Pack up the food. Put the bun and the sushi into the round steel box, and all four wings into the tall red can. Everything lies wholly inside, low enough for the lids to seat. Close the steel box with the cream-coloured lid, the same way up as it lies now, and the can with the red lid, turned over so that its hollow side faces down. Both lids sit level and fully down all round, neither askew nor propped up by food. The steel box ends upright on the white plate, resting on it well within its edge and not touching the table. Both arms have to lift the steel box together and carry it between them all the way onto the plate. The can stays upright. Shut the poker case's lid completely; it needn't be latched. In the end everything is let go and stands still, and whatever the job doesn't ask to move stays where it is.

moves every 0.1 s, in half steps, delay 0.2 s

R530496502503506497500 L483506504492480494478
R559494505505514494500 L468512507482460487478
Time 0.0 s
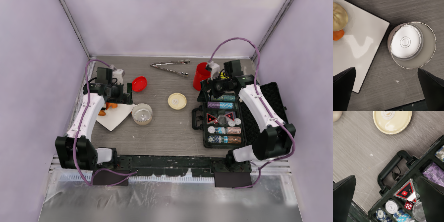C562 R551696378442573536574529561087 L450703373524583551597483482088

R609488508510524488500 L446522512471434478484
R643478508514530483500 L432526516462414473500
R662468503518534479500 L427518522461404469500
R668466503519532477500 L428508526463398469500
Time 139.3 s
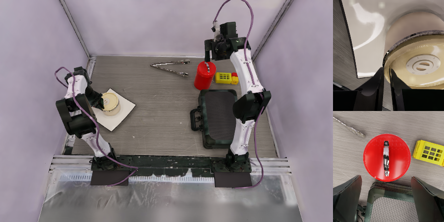C562 R564682428486575565598500521070 L414724373497600503549499587007

L502500504
L503498505
L503498505
L503498505
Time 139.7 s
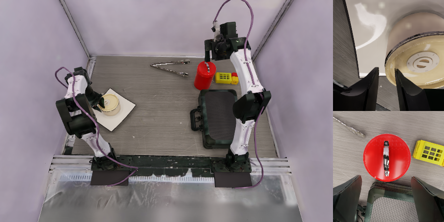C562 R564682428486575565598500521070 L414725373496600502549501587022

L500480506
L499462507
L495440509
L489420517
L476402522
L468394520
L467406514
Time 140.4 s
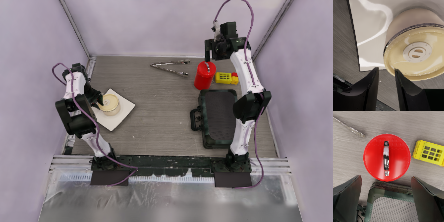C562 R564682428486575565598500521070 L413717374495600503549500587022

L474434506493502496500
L490472494488504492500
L496492492488504492500
L498502493491502495500
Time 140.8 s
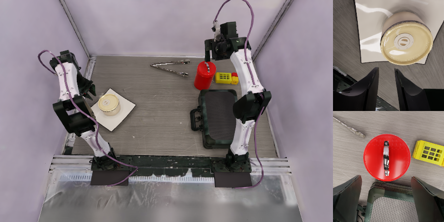C562 R564682428486575565598500521070 L408702378493600507548497588022

L496502499495502496500
L493502505
L494502508
L492502509
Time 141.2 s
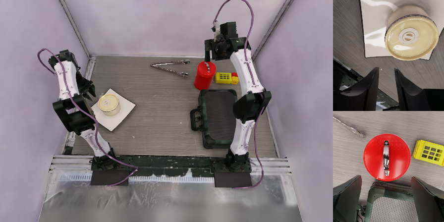C562 R564682428486575565598500521070 L409701376495600503549500587022

L496502507
hold
hold
hold
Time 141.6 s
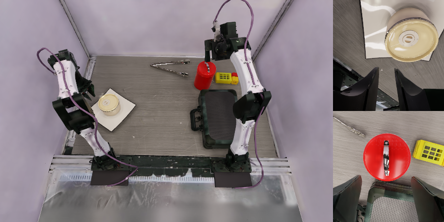C562 R564682428486575565598500521070 L407702377495600503549500587022

hold
hold
hold
hold
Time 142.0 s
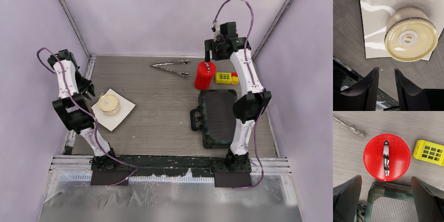C562 R564682428486575565598500521070 L407702377496600503550500587022

hold
hold
hold
hold
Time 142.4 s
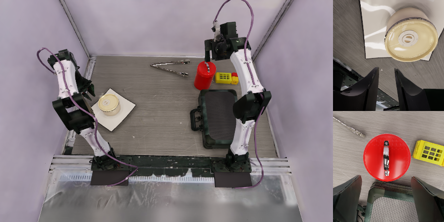C562 R564682428486575565598500521070 L407702377496600503550500587022

hold
hold
hold
hold
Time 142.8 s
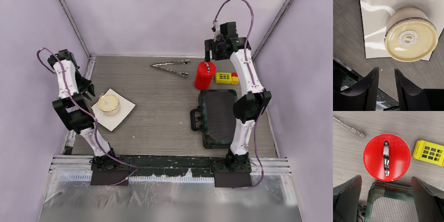C562 R564682428486575565598500521070 L407702377496600503550500587022

done
